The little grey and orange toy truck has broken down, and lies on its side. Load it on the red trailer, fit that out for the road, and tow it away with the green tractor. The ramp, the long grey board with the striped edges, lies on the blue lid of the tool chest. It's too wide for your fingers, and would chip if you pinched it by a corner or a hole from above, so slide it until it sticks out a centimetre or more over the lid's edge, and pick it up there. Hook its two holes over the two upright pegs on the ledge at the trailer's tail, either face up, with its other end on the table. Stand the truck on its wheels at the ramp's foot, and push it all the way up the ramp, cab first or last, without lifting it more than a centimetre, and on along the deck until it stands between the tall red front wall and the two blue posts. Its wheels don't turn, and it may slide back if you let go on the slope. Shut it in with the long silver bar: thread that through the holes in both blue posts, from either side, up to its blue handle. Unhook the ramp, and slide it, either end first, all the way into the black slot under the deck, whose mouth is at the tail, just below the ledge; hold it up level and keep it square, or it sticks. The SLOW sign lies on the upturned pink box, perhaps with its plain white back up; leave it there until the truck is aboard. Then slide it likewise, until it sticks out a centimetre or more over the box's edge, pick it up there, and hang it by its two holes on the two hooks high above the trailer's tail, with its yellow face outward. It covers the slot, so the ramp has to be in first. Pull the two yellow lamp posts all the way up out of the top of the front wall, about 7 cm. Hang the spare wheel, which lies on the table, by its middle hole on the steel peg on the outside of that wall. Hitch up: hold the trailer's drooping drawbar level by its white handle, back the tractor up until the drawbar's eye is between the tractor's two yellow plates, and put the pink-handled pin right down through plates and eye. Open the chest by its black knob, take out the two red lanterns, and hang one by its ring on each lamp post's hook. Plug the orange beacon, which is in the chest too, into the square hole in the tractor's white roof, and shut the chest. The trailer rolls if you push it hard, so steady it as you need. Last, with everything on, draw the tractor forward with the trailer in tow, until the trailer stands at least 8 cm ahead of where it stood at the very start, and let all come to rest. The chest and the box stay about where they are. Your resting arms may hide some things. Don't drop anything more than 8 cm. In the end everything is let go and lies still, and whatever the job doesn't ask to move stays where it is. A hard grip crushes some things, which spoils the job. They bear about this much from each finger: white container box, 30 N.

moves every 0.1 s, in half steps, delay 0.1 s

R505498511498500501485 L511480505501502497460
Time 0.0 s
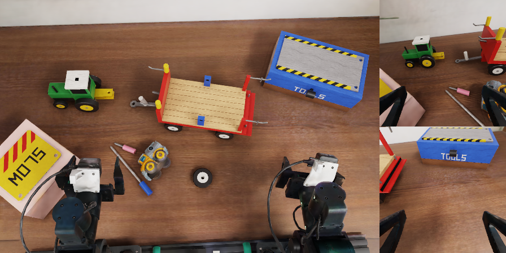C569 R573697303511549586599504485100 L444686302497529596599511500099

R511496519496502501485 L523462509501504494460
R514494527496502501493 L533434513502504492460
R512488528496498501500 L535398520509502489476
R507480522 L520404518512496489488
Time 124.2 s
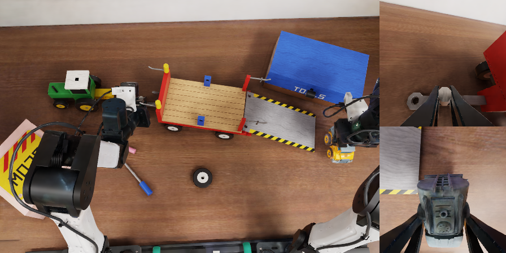C569 R606707319501600501600499508051 L466714357526548584596475484014

R501504526498438501500
R501504526498438501500
R501504526498438501500
R499504527498438501500
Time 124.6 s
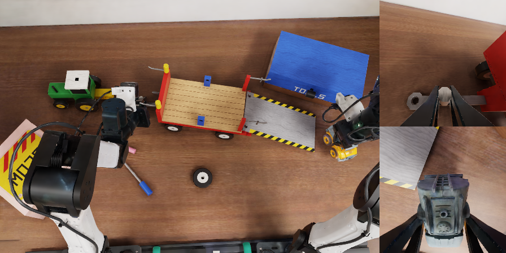C569 R607707321501600501594499535051 L466714357526548584595475484014

R499506527497438499500
R499506527497438499500
R498506526496438501500
R499506527498440501500
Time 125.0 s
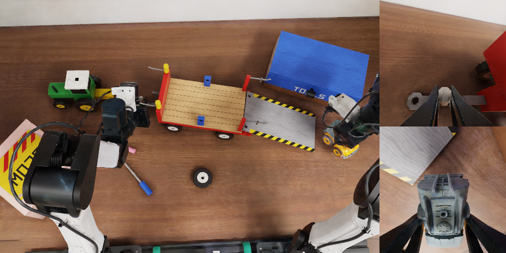C569 R607707323501600501580499561051 L466714357527548584595475484014

R499506527498438501500
R499506527498438501500
R499506527498438501500
R498508526497438499500
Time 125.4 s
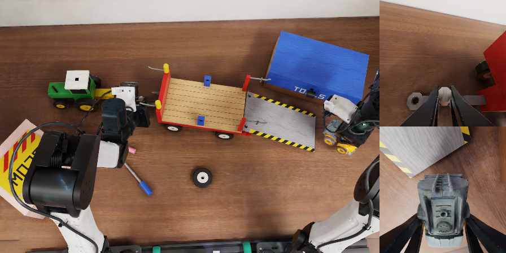C569 R608707325501600501562499578051 L466714356527548584595475484014

R498508526496438501500
R496510527496438501500
R498514526498444501500
R497520524498450501500
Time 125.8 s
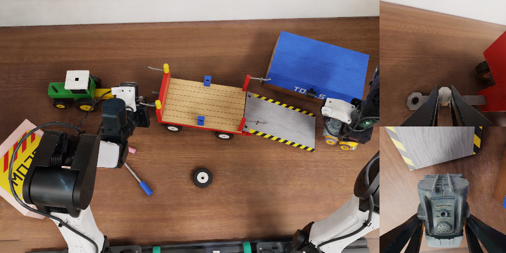C569 R608708327501600501535499594051 L466714356527548584595475484014

R496518519498464501500
R498522518498476501500
R497524517498486501500
R496528515497492502500
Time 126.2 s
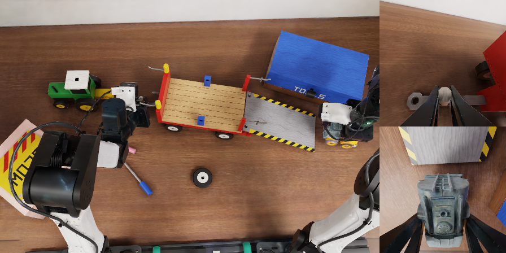C569 R608709328501600501522498598051 L466714356527548584595475484014

R492532510495494503500
R491532508495494503500
R492528506495496503500
R489526502495496503500
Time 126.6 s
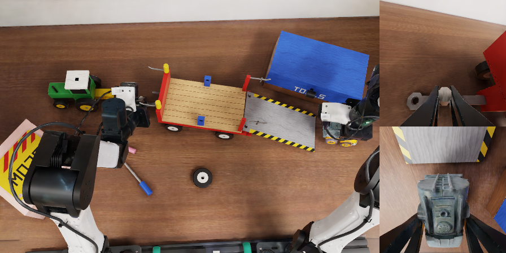C569 R609710329501600502520498598051 L466714356527548584595475484014

R488524501493496505500
R489524498493496505500
R489524498493498505500
R489524498493498505500
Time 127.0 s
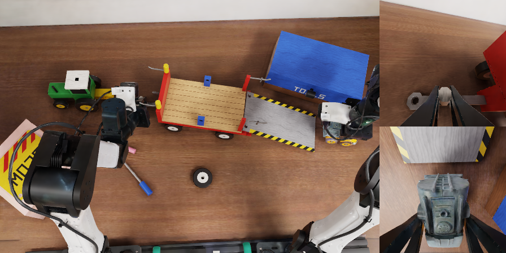C569 R609711330502600502520498598051 L466714356527548584595475484014

R490520500493498505500
R493512500
R498504501
hold
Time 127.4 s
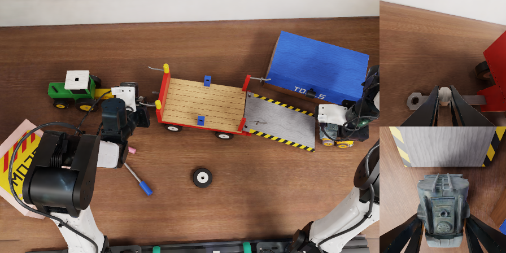C569 R607714329500600499519501598051 L466714356527548584595475484014

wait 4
R502498503
R502498503
R502498503
R501498502
R501496502
R501496502
R502496503
R502498503
R502498503
hold
hold
R501498502502500499529
R500498500500500500529
R499500498500500500516
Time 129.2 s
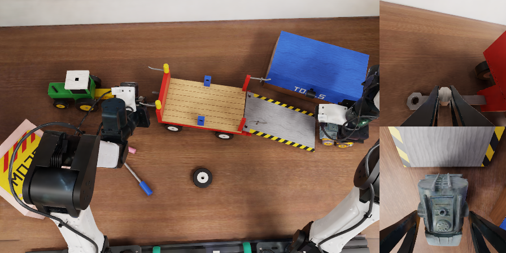C569 R608714330500600499519501598079 L466714356527548584595475484014

hold
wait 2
R520506494500502507500
R539514490502504513500
R558522489504506519500
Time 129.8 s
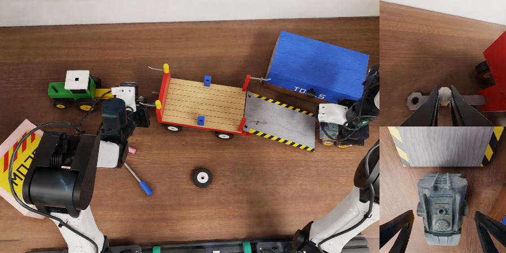C569 R609714330499600500519500598079 L466714356527548584595475484014

R566528484501508523500
R561526487501506526500
R556524490504504527500
R532516497505502518495
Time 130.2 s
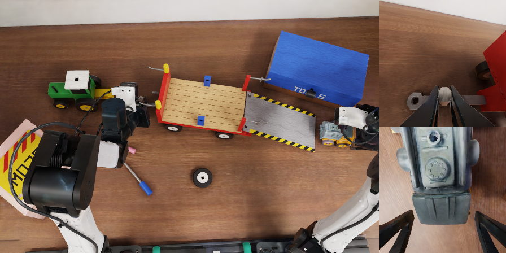C569 R620717327489599500525503597079 L466714356527548584595475484014

R513510501505500511495
R498504504505498507493
R495502503503500505493
R497504502502500506493
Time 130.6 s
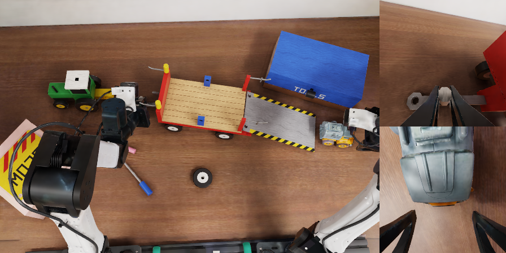C569 R624718326485599502525502597070 L466714356527548584595475484014

R497504499501500504493
R498504501501500504493
R497504499499500503493
R499502498498500501493
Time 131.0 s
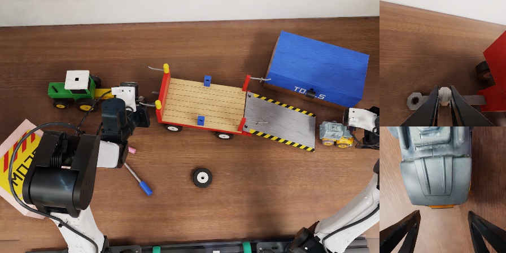C569 R623719327483598502525502597060 L466714356527548584595475484014

R500500500500500500493
R500500500500500500493
R501500502500500500493
R500500500500500500493
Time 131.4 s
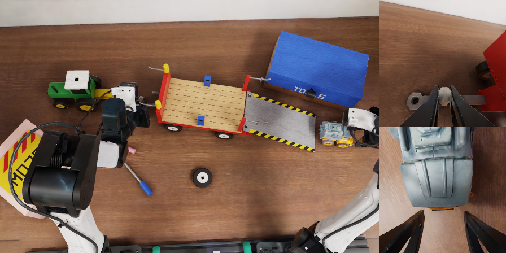C569 R623719327483598502525502597051 L466714356527548584595475484014

R500500500500500500493
R500500500500500500493
R499500498500500500493
R500500500500500500493
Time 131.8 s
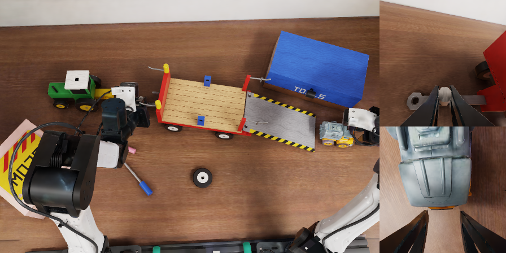C569 R623719327483598502525502597039 L466714356527548584595475484014

R499500498
hold
hold
hold
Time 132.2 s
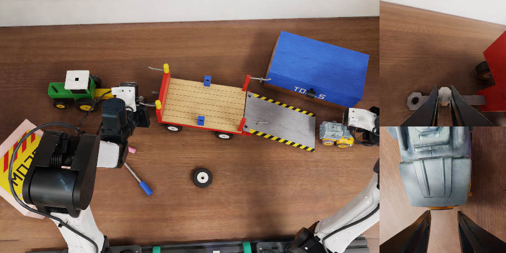C569 R623719327483598502525502597035 L466714356527548584595475484014

hold
R484500501500496500500
R467500505502492499500
R455500504502490499500
R441496506502488499500
R442486511503492498500
R447478512505496497500
